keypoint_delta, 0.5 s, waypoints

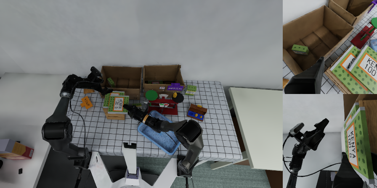R -79 836 435, -85 5 53, 4 100 -3, 41. L -201 766 551, 61 69 40, 64 -14 -75, 100. Camera 1026, 1 84 54, 100 -2 0

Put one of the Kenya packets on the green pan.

R499502501501544498498461501 L500500500497501503503500497
